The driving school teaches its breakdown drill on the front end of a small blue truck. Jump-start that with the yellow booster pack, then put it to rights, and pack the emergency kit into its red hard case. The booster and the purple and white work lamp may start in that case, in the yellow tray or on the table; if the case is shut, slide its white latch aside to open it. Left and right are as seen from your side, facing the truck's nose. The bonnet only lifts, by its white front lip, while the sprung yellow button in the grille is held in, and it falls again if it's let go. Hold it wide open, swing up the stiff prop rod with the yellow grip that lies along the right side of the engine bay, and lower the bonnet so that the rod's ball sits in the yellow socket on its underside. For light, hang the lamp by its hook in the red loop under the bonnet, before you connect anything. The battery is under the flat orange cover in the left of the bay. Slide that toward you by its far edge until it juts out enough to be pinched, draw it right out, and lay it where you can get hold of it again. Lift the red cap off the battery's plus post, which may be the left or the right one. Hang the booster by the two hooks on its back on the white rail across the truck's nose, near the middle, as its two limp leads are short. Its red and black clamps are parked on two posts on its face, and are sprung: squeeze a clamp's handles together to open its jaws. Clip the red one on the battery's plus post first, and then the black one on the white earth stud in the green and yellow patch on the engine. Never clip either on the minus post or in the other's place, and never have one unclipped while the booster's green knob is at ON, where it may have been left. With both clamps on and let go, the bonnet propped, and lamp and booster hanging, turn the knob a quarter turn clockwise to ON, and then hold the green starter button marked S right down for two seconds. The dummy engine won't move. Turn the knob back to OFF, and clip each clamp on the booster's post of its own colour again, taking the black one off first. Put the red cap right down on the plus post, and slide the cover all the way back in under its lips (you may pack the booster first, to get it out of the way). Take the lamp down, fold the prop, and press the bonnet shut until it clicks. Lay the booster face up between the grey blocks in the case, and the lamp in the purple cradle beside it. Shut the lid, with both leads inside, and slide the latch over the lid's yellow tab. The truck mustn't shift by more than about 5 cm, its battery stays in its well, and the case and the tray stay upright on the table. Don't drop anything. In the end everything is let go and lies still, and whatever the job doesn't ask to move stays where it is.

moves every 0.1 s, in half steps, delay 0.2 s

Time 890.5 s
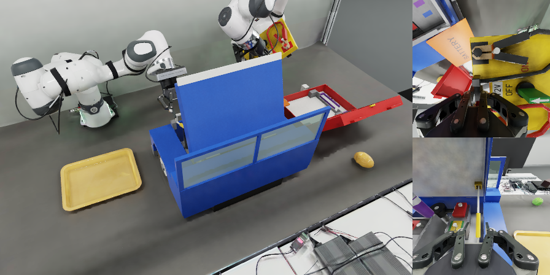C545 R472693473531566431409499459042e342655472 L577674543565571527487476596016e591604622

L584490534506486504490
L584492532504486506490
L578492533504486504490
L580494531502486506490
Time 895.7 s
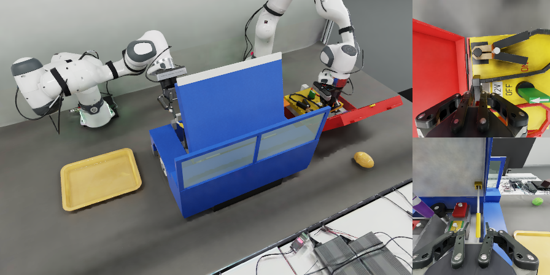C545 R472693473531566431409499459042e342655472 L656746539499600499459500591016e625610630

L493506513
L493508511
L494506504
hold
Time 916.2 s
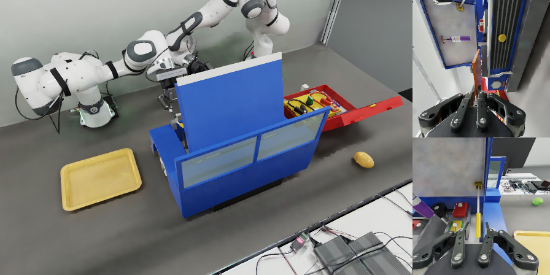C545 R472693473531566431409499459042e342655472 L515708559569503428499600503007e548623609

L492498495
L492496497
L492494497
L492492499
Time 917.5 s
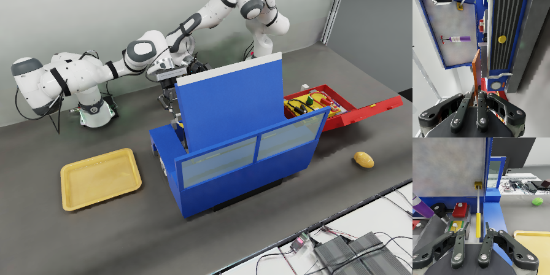C545 R472693473531566431409499459042e342655472 L514709558570503428498600503007e547624609

L502498502
L502498502
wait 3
L502498496500504500493
L503496488500508500493
L505496486500508500493
L505496486500508500493
L511498483500506502493
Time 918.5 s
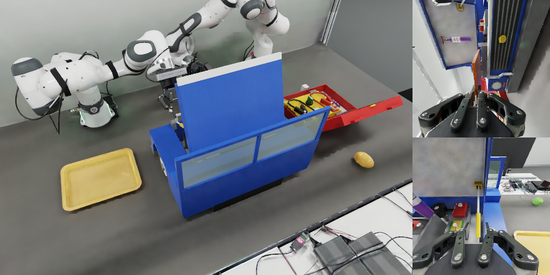C545 R472693473531566431409499459042e342655472 L514708558569502428500600503007e547624609

L514498477502506502493
L516500473
L518500469
L520502469
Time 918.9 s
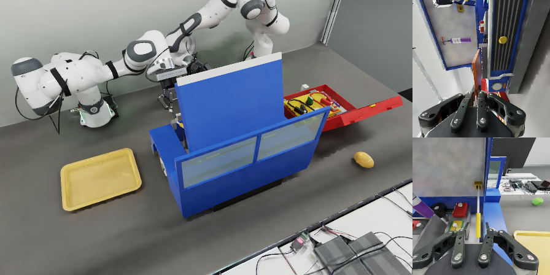C545 R472693473531566431409499459042e342655472 L514708557569502427500600503007e547624609

L518504469
L518508471500506502493
L516512473
L518512471
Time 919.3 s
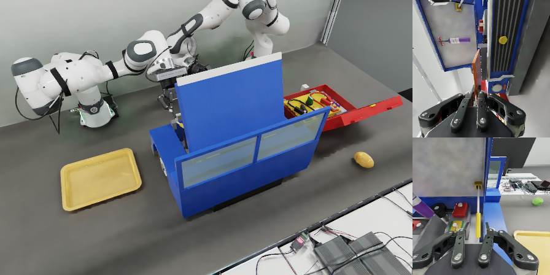C545 R472693473531566431409499459042e342655472 L516709554569503428499600503007e549624608

L518512467498506500493
L520512463
L521512460
L523512460498504500493
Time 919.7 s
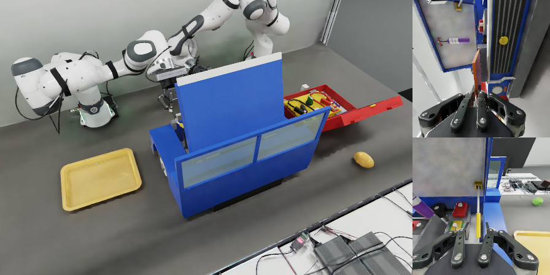C545 R472693473531566431409499459042e342655472 L517710551568502427500600502007e549625607

L523512458
L523512456498504500493
L523512454
L525512450498504500493
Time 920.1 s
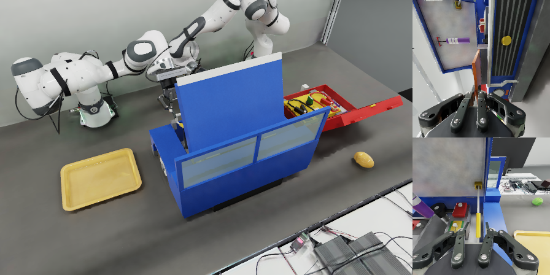C545 R472693473531566431409499459042e342655472 L519710546568500427500600500007e550625606

L526510444
L528510442
L526508444
L521508454
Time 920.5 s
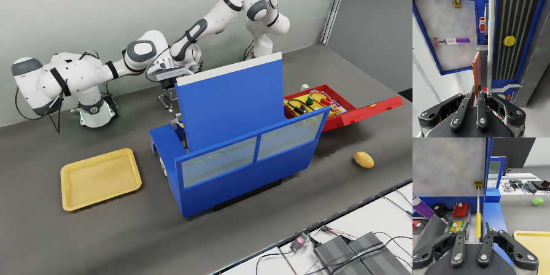C545 R472693473531566431409499459042e342655472 L522711540568499427501600499007e552625604

L518506463
L514506467
L514506469
L514506467
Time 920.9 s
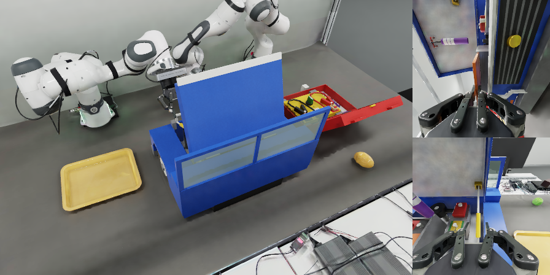C545 R472693473531566431409499459042e342655472 L525711535568498427501600499007e553626603

L512506471
L512504471
L512504471500502502493
L510504471
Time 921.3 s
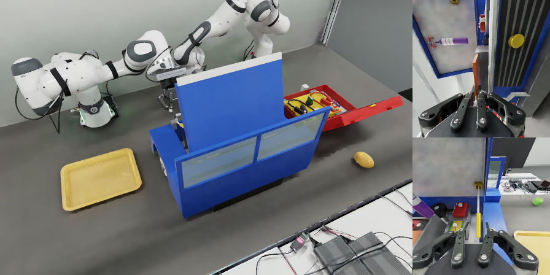C545 R472693473531566431409499459042e342655472 L526711532568498427502600498007e554626602

L508504475
L507504480
L507504482
L505504484
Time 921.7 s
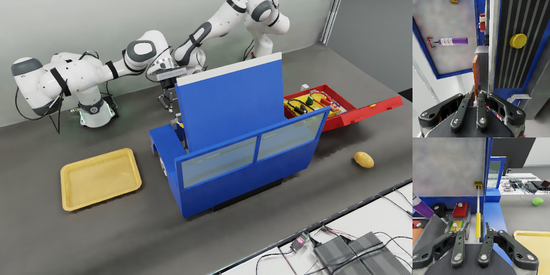C545 R472693473531566431409499459042e342655472 L527711531568497426502600498007e555626602

L505504486e502492506
L503504490
L500502496
hold
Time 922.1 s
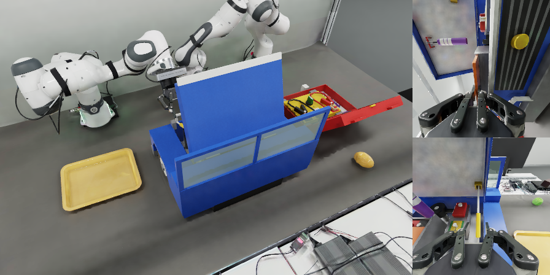C545 R472693473531566431409499459042e342655472 L527712529568497426502600498007e555626602

L498500504
L498500504
L496500504502502500521
L496500506502502500521
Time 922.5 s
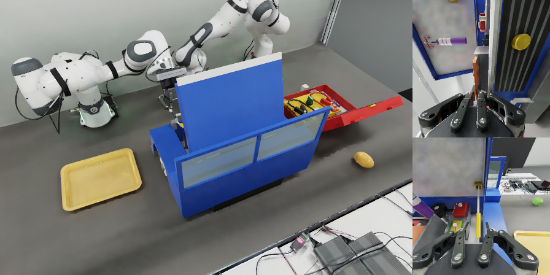C545 R472693473531566431409499459042e342655472 L528712528568498427501600498007e555626602

L496500506502502500521
L501494508500500498511
L505504510
L511504509
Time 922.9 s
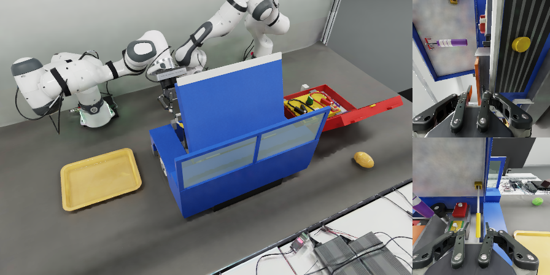C545 R472693473531566431409499459042e342655472 L526711527567499426501600499028e555625603

L513502509
L513504507
L511504507
L508504505
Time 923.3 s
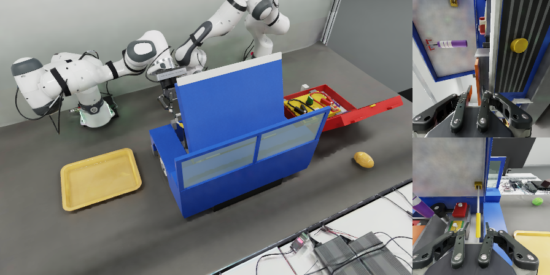C545 R472693473531566431409499459042e342655472 L526712528566498425501600499028e555625603

L506504504
L495504520
L486504537
L479504548502502504500
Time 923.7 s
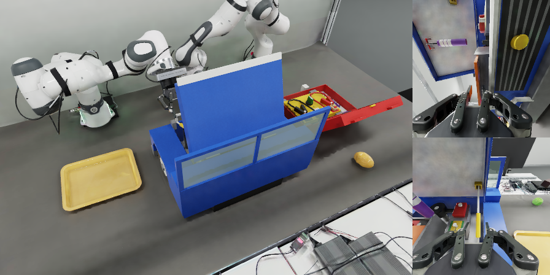C545 R472693473531566431409499459042e342655472 L527712529567498426502600499028e555625603

L471504552505506508500
L474504538515514515500
L479502521524520522500
L490490505530524528500
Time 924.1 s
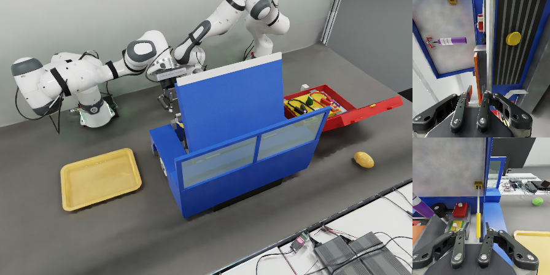C545 R472693473531566431409499459042e342655472 L525713535567500426502600502028e554623605

L502476496534526528500
L507468491534528526500
L508464493534530524500
L506464498523524516472
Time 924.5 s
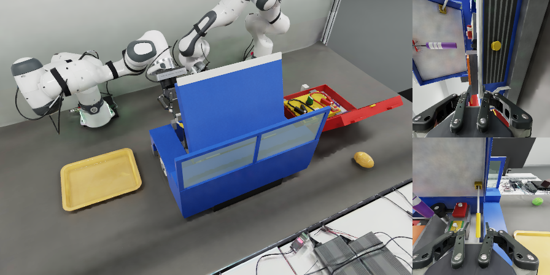C545 R472693473531566431409499459042e342655472 L522717537557523422488597520028e562615611

L504464498513518509472
L498466498502512504473
L490474499500508500488
L489478487
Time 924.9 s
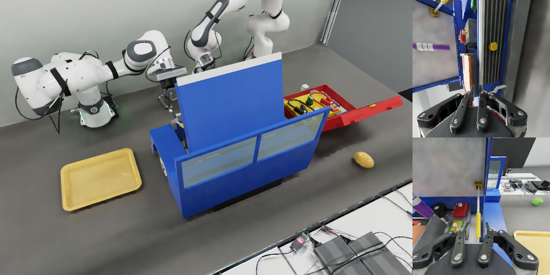C545 R472693473531566431409499459042e342655472 L525716537547540421480592534006e570604625

L492480474
L497478460
L501478450
L500476440498506500500
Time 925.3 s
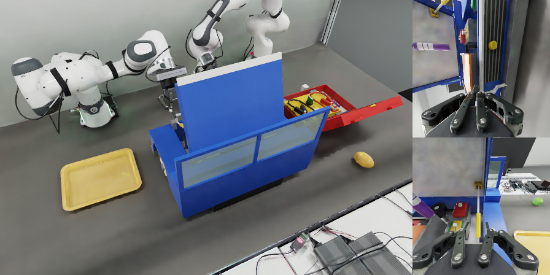C545 R472693473531566431409499459042e342655472 L526716537546540421481592535000e571603627

L497474432496508500500
L491472428494508500500
L489470429494508500500
L482472439494508500500
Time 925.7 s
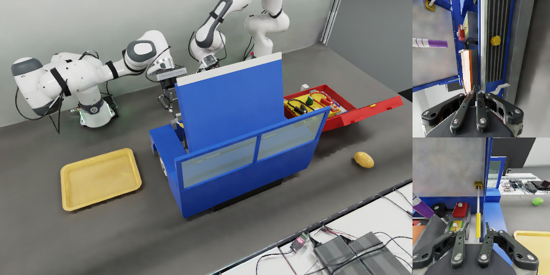C545 R472693473531566431409499459042e342655472 L530716534547541422480591536000e572603626

L480474441496510500500
L478476443496510500500
L478478447496510500500
L478478447496508500500
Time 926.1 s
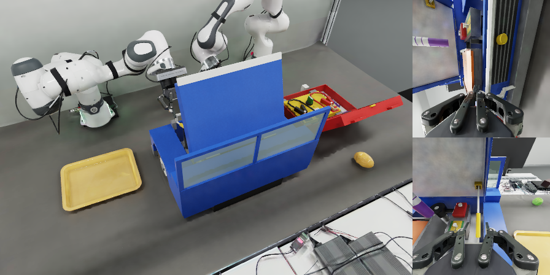C545 R472693473531566431409499459042e342655472 L532715530547540422480591535000e573603626

L480478447496508500500
L478480447496508500500
L478480445496508500500
L480482445496508500500
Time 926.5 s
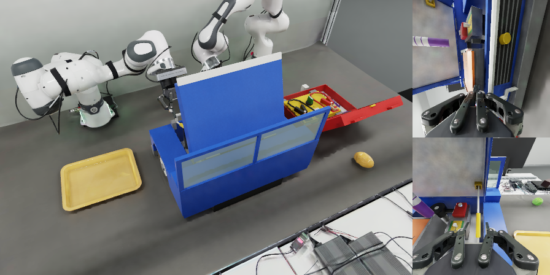C545 R472693473531566431409499459042e342655472 L533715527547540422480592535000e573603625

L478482445498508500500
L477484449498508502500
L475486454498508502500
L475488458498508500500
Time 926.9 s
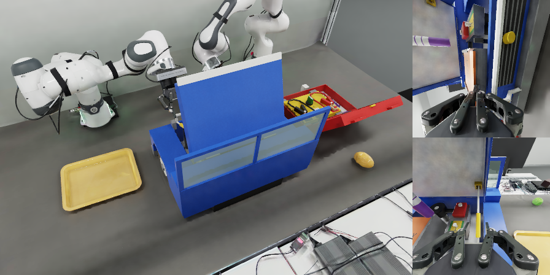C545 R472693473531566431409499459042e342655472 L534714525547540422480592535000e574603625

L473488460498510500500
L473488460496510500500
L473488460496508500500
L480492467498506500500
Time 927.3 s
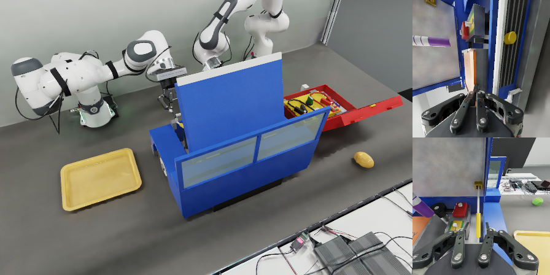C545 R472693473531566431409499459042e342655472 L533713524547540421480592535000e574603625

L484496473
L493500478
L499502484
L505504486
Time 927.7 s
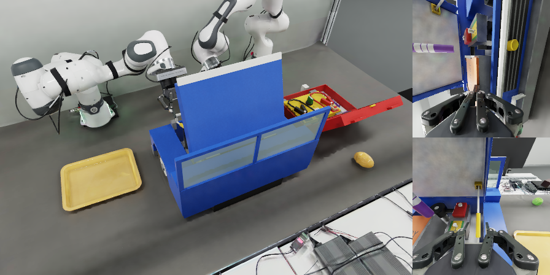C545 R472693473531566431409499459042e342655472 L530712522544539419482592534000e574604624

L507504487
L507504487
L507504487
L499492508
L490482527
L481472545
L476462566500498502500
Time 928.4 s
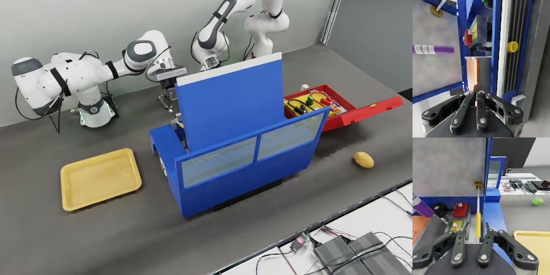C545 R472693473531566431409499459042e342655472 L529711521543539419482592534000e574604624

L480454567493496513540
L490440563485496519540
L501436548476494530540
L513438541472492538540
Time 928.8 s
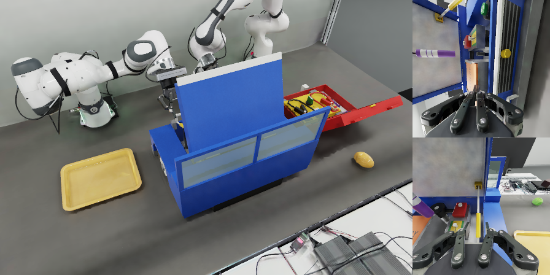C545 R472693473531566431409499459042e342655472 L523710525541541419479591536007e573603626

L520446535473492542536
L524450528473490544524
L525454518473488546511
L525454510473488546500
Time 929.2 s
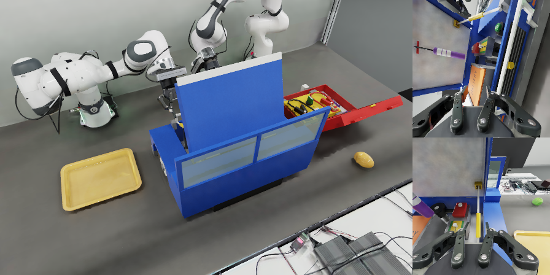C545 R472693473531566431409499459042e342655472 L519703527533541415461588527056e572600636

L522458501473490546500
L518460493473490546500
L517462487473490548500
L513464483475490548500
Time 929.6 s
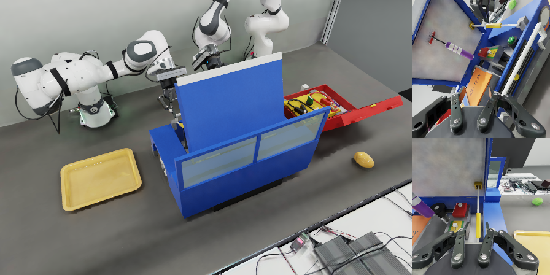C545 R472693473531566431409499459042e342655472 L519699525528540413440578516062e572599643

L509462477475490548500
L504460472475488548500
L498458464475488550500
L491464458477488550500
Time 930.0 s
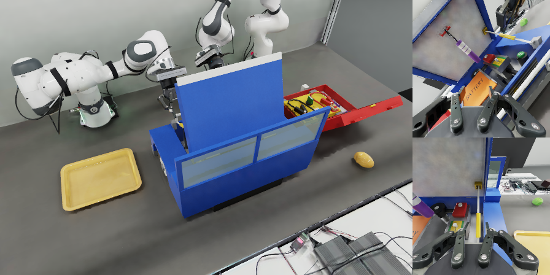C545 R472693473531566431409499459042e342655472 L520696519523536410423563505062e573598643

L487470453477488552500
L482480447479488551500
L480486441479488551500
L480488441481488549500
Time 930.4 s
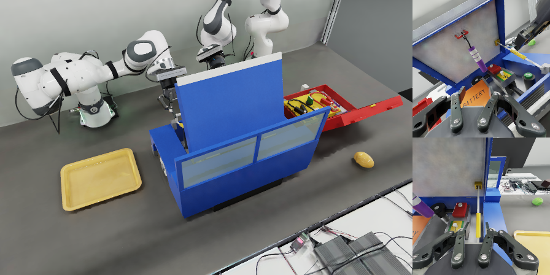C545 R472693473531566431409499459042e342655472 L520690512521530407410543494062e574599640

L481496457486490537500
L481496463488492533500
L482492469488492529500
L482490473488492527500
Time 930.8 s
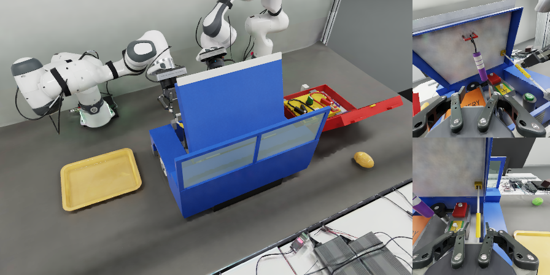C545 R472693473531566431409499459042e342655472 L518688502519526406403522486062e576601632

L482490477490494525500
L483492483489496521500
L483492487491496519500
L485494491491496517500
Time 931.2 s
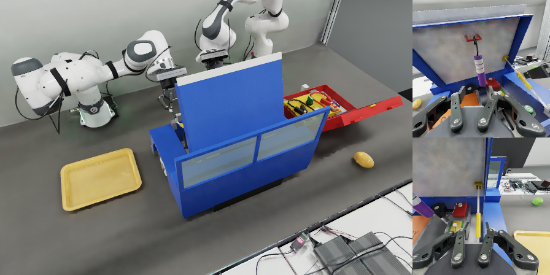C545 R472693473531566431409499459042e342655472 L517686498520524405402512483062e577602627

L483494493491496517500
L483492493491496517500
L484494497493496513500
L484496503495498510500
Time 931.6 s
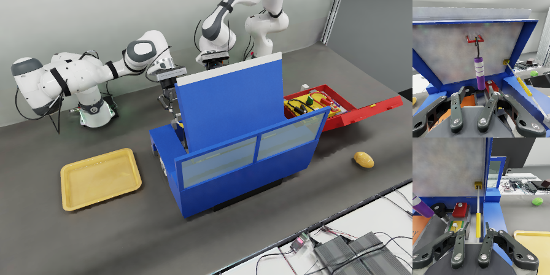C545 R472693473531566431409499459042e342655472 L517685494520523405402505481062e577603624

L484498507494498506500
L485498511494500506500
L485498513494500506500
L483496513494500506500
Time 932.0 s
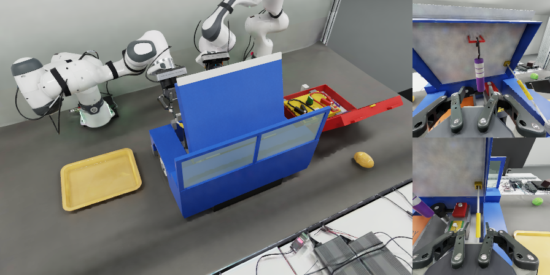C545 R472693473531566431409499459042e342655472 L517685493520523405402503480062e578604622

L487496513
L493498511
L498500506
L504502504
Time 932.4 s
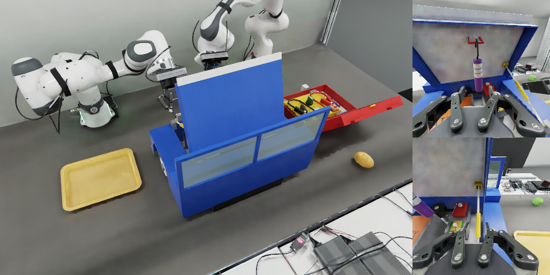C545 R472693473531566431409499459042e342655472 L514685494520521404402500480062e577604622

L506502502
L506502504
L504502504
hold
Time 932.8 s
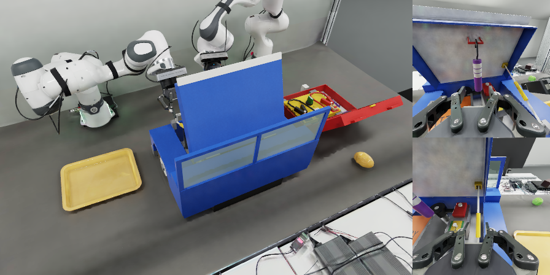C545 R472693473531566431409499459042e342655472 L514685494520521404402499480062e577604622

hold
L500496502
L500496502
L500496502
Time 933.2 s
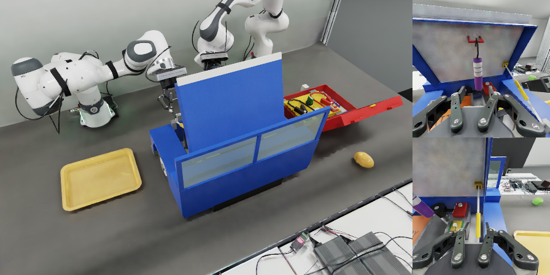C545 R472693473531566431409499459042e342655472 L514685494520521404402499480062e577604622

L500496502
L500496502
L500496502
L500496502
L500496502
L500496502
L500496502
L502496500
L502496500
L502496500
L507500480
L511504461498500498500
L514508445
L514516435
L506522443
L500532442
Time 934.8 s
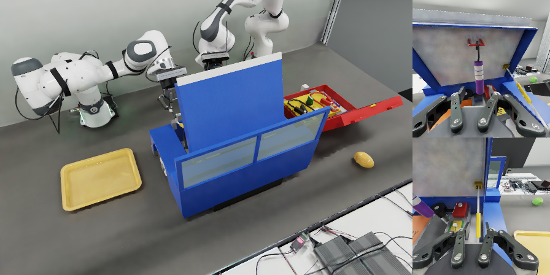C545 R472693473531566431409499459042e342655472 L516683492520518404402501480062e577604622

L496536444506500502500
L494536444506500502500
L495534452506500502500
L495532456506500502500
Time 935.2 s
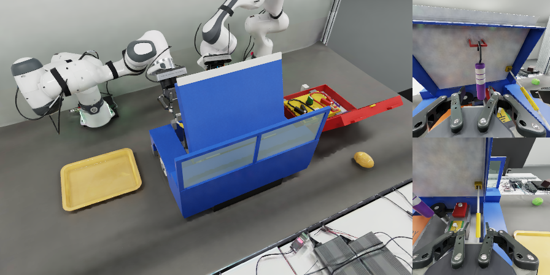C545 R472693473531566431409499459042e342655472 L518683487520517403402500480062e578606619

L495530458506500500500
L495528458506500500500
L495530456506500500500
L495532456506500500500
